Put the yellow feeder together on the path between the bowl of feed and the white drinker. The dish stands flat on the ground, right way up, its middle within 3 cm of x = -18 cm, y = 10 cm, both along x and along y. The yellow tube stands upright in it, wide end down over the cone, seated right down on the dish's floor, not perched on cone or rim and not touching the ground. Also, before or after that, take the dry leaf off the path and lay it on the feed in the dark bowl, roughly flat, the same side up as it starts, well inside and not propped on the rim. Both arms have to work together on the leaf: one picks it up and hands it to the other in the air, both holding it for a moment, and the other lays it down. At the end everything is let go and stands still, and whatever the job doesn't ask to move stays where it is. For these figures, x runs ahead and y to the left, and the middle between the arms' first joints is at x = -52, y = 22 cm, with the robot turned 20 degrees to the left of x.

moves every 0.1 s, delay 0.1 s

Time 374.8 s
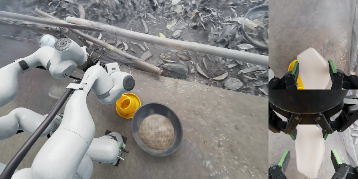C572 R419696329435567536548499588090e430594205 L410697333500600499549501587066e331593250

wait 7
R499500499500501501460
R499499499500501501460
R499500498499501501460
R500500498499500500460
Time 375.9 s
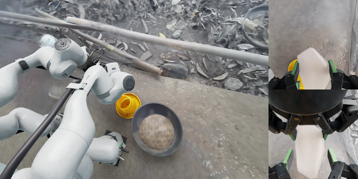C572 R418696329435567536549499587073e430594205 L410697333500600499549500587066e331593250

R500500498499500500460
R501500498500500500460
R501500498500500500460
R501500498500500500460
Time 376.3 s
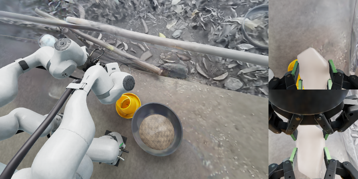C572 R418696329435567536548500588061e430594205 L410697333501600500549500587066e331593250

hold
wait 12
L500499499500499501525
L500499499500499501525
L500499499500499501525
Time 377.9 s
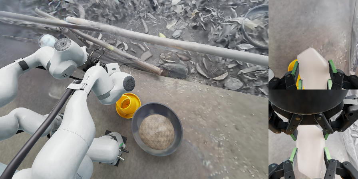C572 R418696329435567536549500587061e430594205 L410697333500600500549500587071e331593250

L500498500500499500516
R509499496 L495494503500499500506
R519498490 L489489507
R530497484500502500490 L482483511
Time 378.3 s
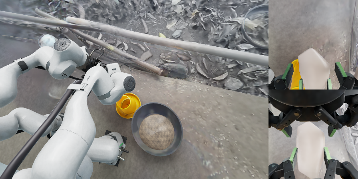C572 R420696327435567536548500588061e430594204 L410696332500600500549500587091e331593249

R537497479501504500490 L477479515
R539497476501505500490 L475476517
R527497482501504500490 L482481513
R526499482501506500490 L483481513
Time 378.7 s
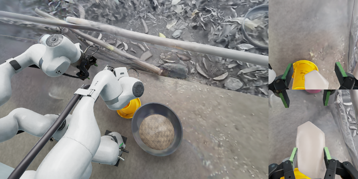C572 R431696321437568538552501585061e429595200 L403691335500600500548500588091e329593246

R527501481501507500490 L482480514
R533503477501509500490 L479478516
R525501482501508501490 L484482514
R526501481502508501490 L490488511
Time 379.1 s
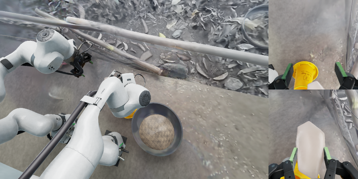C572 R441697315440568542558501581061e427597196 L398686338500600500548500588091e327593243

R528502480502509500490 L496494507
R533503476501510500490 L499498506
R525502482501508500490 L500499506
R526501481501508500490 L500499506
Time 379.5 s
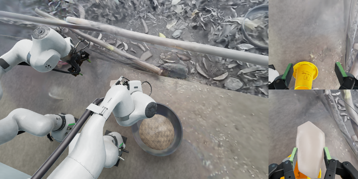C572 R450698309444567548566501575061e424598192 L396684339500600500548499588091e327593242

R528502480501509500490 L500499506
R534504476501511500490 L500501505
R526502481501508500490 L501501503
R526503480501509500490 L500502502
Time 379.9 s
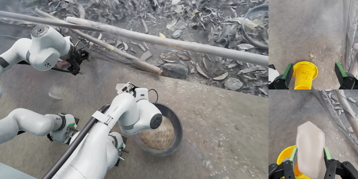C572 R459700302449567553573501569061e420600189 L396683340501600500548500588091e327593243

R528504478501509499490
R533506474501511499490
R525504481502508499490
R526504479502509499490
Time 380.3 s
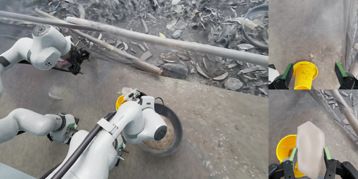C572 R467702295454567558579501561061e417600187 L396684340501600499548500588091e328593244

R527506477502509499490
R533508472501511499490
R526506479501508499490
R526508477501509498490
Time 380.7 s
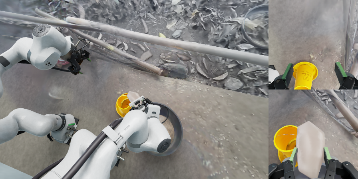C572 R475703287460567563585501553061e415601187 L396684341500600499549500587091e328593244

R527510475501510498490
R532513469500512498490
R527511476500510498490e497496509
R527513474500510498490
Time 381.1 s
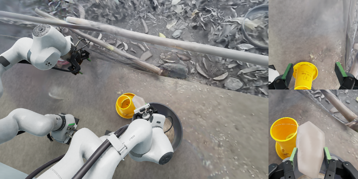C572 R482705280466566567590501544061e412602187 L396684341500600499549500587091e328593244

R528516471499511498490
R532520466499513498490
R526518473498510498490
R525519471498511498490
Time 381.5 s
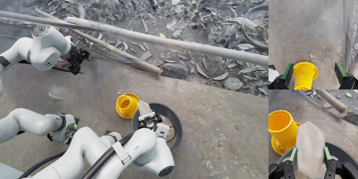C572 R488707271474565571594501534061e410601188 L396683341500600500549500587091e327593244

R526520468498512498490
R528523462498514498490
R522519469498510498490
R521520468498511498490
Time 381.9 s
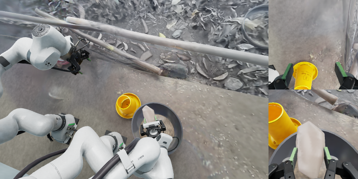C572 R494711263483565574598501522061e410601189 L396683341500600500549500587091e327593244

R522522465497512498490
R523523462497513498490
R520520468497511498490
R516523476498508498490
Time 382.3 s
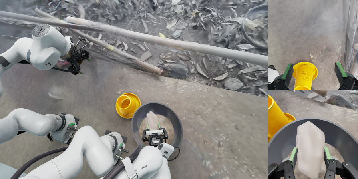C572 R499716253491565576599501510061e410600190 L396683341500600500549500587091e327593244

R513525484498506498490
R512526488498504499490
R511525492498503499490
R512523494497503499490
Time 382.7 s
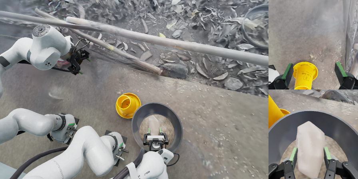C572 R500721248495564576600501505061e413600190 L396683341500600499549500587091e327593244

R513520495497503498490
R513518495497502498490
R513516494497502498490e527492516
R513516493497502498490e527492517
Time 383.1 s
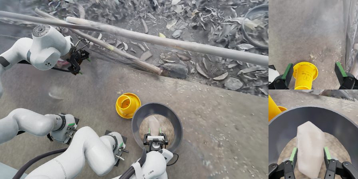C572 R500725248496564576600501504061e417599191 L396683340500600500549500587091e327593244

R514515493497502498490
R514513493496502498490
R515510494496502498490
R514507495496502498490
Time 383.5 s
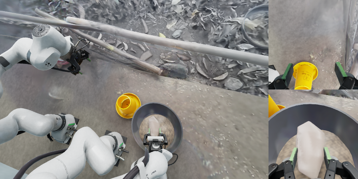C572 R500727247497564577600501503061e420598193 L396683340500600500548500587091e327593244

R514505495497501498490
R514505495497501498490
R514505495497501498490
R511505496497501499490
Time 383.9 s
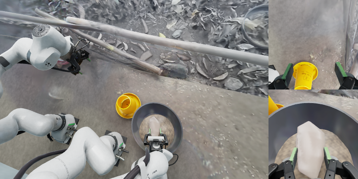C572 R501728247498565576600500502061e422597194 L396683340500600500548500588091e327593244

R507504497
R503503498
hold
hold
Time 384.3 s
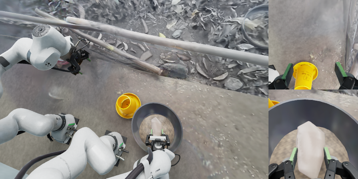C572 R503729246498567574600500502061e425597196 L396683340500600500548500588091e327593244

hold
R500498501
R500498502
R500498502
R500498502
R500498502
R500498502
R500498502
R499506502
R499514502
R498520501
